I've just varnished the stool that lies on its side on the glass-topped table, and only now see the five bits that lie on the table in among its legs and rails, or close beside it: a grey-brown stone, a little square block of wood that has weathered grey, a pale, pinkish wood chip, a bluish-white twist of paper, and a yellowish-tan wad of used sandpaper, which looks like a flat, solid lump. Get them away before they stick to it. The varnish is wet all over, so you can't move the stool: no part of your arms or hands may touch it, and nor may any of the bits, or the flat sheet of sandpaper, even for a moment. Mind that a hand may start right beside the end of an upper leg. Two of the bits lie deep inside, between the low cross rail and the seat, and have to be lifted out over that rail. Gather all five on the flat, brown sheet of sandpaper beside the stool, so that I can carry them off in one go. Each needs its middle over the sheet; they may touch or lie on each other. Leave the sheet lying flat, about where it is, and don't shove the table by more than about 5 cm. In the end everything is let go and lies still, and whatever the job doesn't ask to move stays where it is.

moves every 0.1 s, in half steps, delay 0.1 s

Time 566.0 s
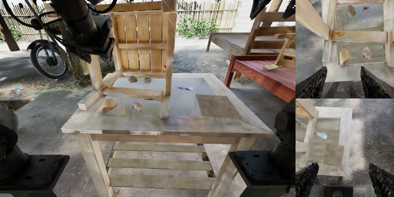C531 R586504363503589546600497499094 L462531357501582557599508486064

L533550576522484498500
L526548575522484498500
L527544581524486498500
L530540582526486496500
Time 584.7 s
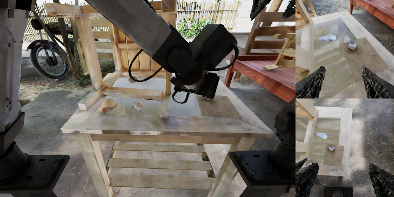C531 R586504363503589546600497499094 L538549355542555572587497452070

L364500510500462514500
L386500510502468514500
L385498513502470514500
L377500518502468514500
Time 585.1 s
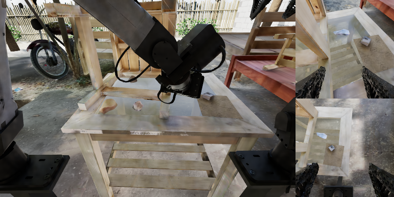C531 R586504363503589546600497499094 L526550354533557575592498461070

L366502522503466516500
L363500528505464515500
L363500528505466515500
L369502527503468518500
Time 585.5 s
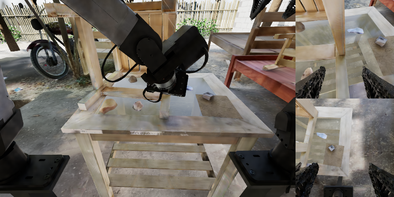C531 R586504363503589546600497499094 L512550357523558578596499473070

L375504541504468513500
L383504551503466508500
L398506545503472508500
L422492553505474503500
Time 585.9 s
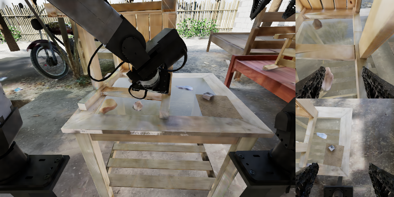C531 R586504363503589546600497499094 L498552365511560579599501486070

L441480562506476499500
L447474573507478495500
L448476579505480495500
L450482577502482498500
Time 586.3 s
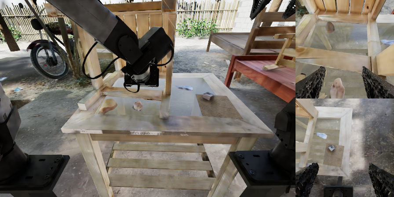C531 R586504363503589546600497499094 L490550376503558581600498497070

L449490575500484500500
L447504573497484505500
L444520570493484509500
L442526566490484514500
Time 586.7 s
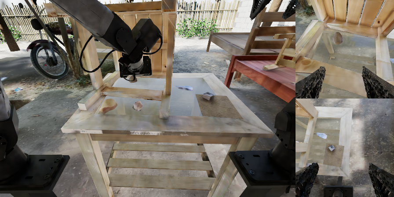C531 R586504363503589546600497499094 L483548389497557582600495507070

L446526567492480513500
L449524571494476513500
L452530567492474513500
L456540564492472515500
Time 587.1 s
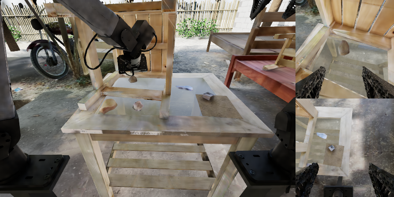C531 R586504363503589546600497499094 L478549403489557581598495517070

L461544557492472515500
L463544548494472515500
L462538528494474515500
L464534518494476513500
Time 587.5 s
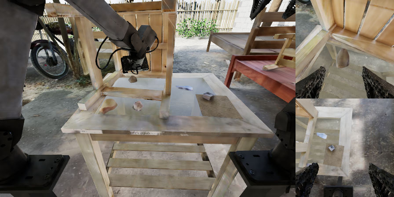C531 R586504363503589546600497499094 L479553414482558580596494526070

L469534511494478513500
L471536509494480513500
L468538505494482513500
L466536501492482513500
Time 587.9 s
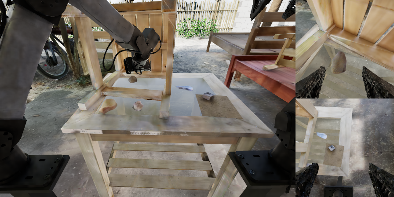C531 R586504363503589546600497499094 L480556418480558579595493530070

L466530501494482513500
L466528501494482513500
L465530500494484515500
L463532498494484515500
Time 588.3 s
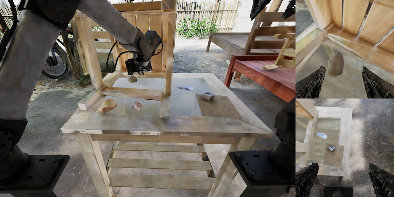C531 R586504363503589546600497499094 L482557420478558579594491533070

L461530494492486515500
L460524490492486515500
L460520490492488515500
L460520488492488515500
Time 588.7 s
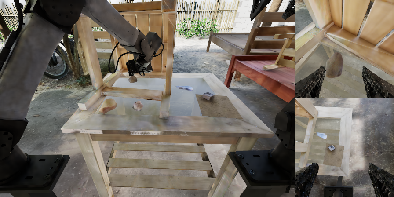C531 R586504363503589546600497499094 L482558421478558578594490534070

L460522488493488517500
L459522486493488517500
L466520487494490515500
L476514490496494511500
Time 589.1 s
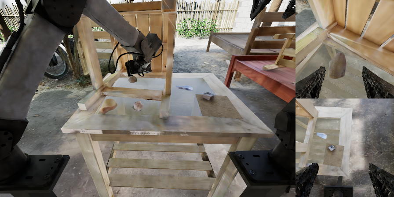C531 R586504363503589546600497499094 L478560420472558577593495537070

L487508492497496507500
L493506495
L495506497
L500504498
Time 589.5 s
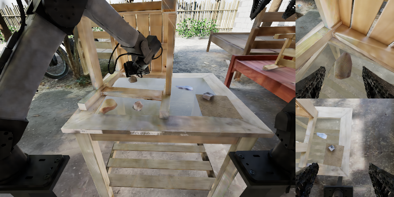C531 R586504363503589546600497499094 L477561419469558575592498539070

hold
hold
L497524519502508498500
L492548536501516496500
L494548535501516496500
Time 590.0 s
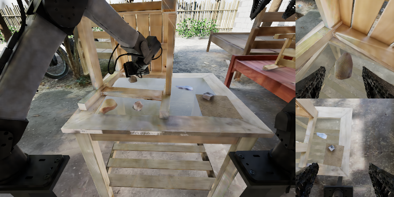C531 R586504363503589546600497499094 L475562421469558576592499539070

L498546537503514493500
L510532537505510491500
L518524525505510491500
L515524518503508493500
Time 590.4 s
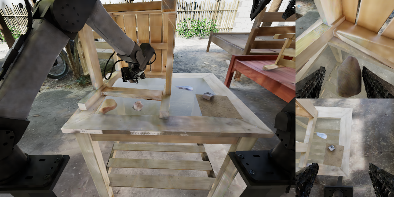C531 R586504363503589546600497499094 L471570425469558575593500538070

L520508509503508493500
L523498502501508494500
L522498500501508496495
L522498500501508496495
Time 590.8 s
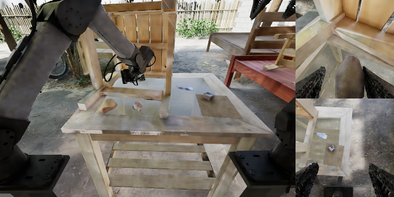C531 R586504363503589546600497499094 L471572425469558575593500538069

L522498500501508496492
L521498503501508496492
L521498503499508496492
L517498503499508496492
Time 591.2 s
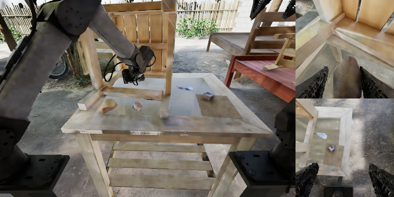C531 R586504363503589546600497499094 L471572425470558576593500537057

L514498502499506496492
L511498502501504496492
L508496501502502498492
L506496499502502498492
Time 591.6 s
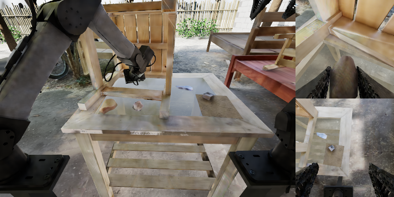C531 R586504363503589546600497499094 L472572425472558576593499536048

L504496499502500498495
L504496499502500498495
L506470485500500500506
L507442470
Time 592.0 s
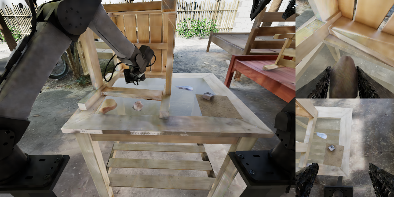C531 R586504363503589546600497499094 L472572426472558576594499535048

L514430461
L519416456502500498500
L510422474505496495500
L494434489506494497500
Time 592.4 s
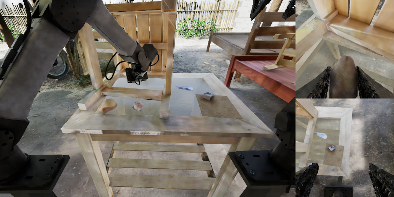C531 R586504363503589546600497499094 L478568420475560576595500532048

L483450497504492497500
L481458497504492499500
L484456499506492499500
L484454501506492499500
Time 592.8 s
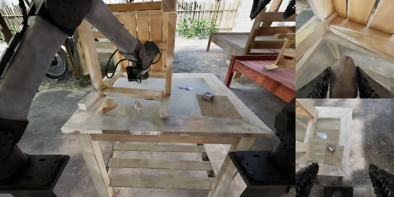C531 R586504363503589546600497499094 L478567419474560576595500532048

L486456502506494499500
L488462502506494499500
L490476504506496501500
L492492503
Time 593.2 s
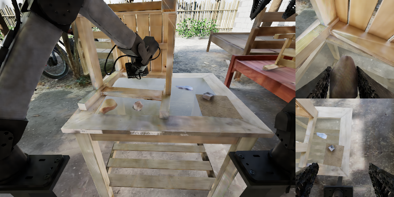C531 R586504363503589546600497499094 L477561419474559576594497533048

L494502503
L496504503
L498504502
L498506502
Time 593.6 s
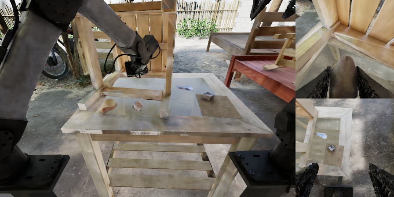C531 R586504363503589546600497499094 L476561419473558577594498534048

L498506502
L500506502
L500506502
L500506502
L500506502
L500506502
L512478484502512498500
L523448466506524497500
L519438440506530497500
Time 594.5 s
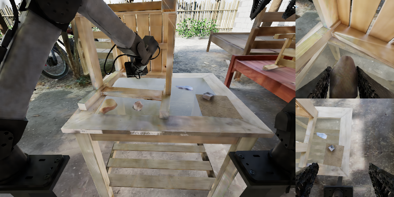C531 R586504363503589546600497499094 L474562417473559576595502533048

L524420433507532493500
L531426430507532493500
L534450424505530495500
L529472416502528498500
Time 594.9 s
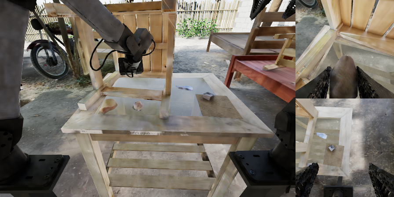C531 R586504363503589546600497499094 L473552405481556580598502522048

L524484413500526500500
L526488413498522502500
L531490414498520502500
L530494412497518505500
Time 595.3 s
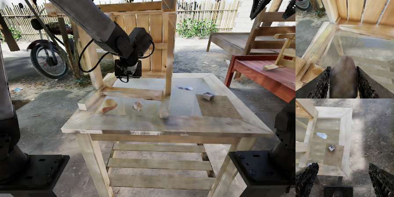C531 R586504363503589546600497499094 L476552392488557581599506511048

L518498434497512505500
L520500434497510505500
L525500429499512504500
L531502418499514504500
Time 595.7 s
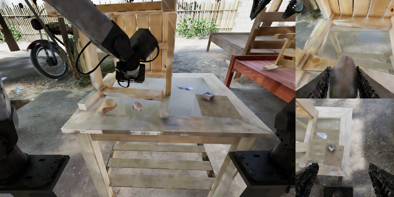C531 R586504363503589546600497499094 L480553382492558581600509503048

L543492418498516502500
L549482429500516498500
L554474433499516496500
L542474449499512494500
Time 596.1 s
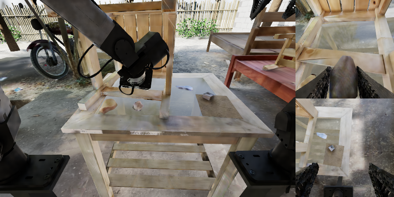C531 R586504363503589546600497499094 L489553370501558581599510492048

L547476450497516494500
L556474446495520495500
L571474436493526495500
L562474445493522495500
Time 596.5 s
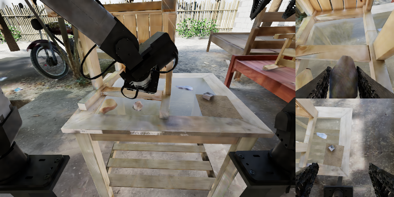C531 R586504363503589546600497499094 L497551363508559581598511482048

L563476453492522491500
L568480457492524491500
L581478452492528489500
L593478448494532487500
